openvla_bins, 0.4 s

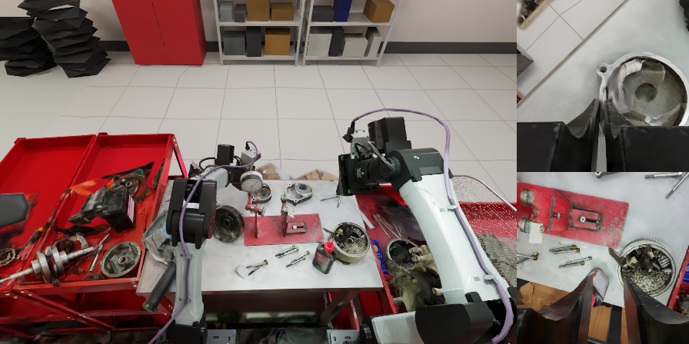R 229 46 684, -23 10 97, 97 -9 24, 28. L -25 49 1007, 62 5 79, 69 44 -57, 5. Camera 829, 0 -65 -76

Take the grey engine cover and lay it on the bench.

132 132 120 127 127 128 83 128 129 129 128 128 128 0
